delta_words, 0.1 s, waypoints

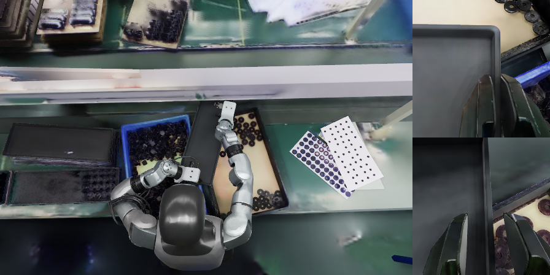R 100 1004 486, 20 59 78, 97 1 -26, 27. L -25 1006 180, 72 66 -20, -25 -2 -97, 6. Camera 1110, 0 94 35, 100 0 0

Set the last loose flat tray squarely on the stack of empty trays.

R left 1 down 1 tipaway 0 open 1 L right 1 up 2 away 2 tipaway 1 tipright 1 close 6
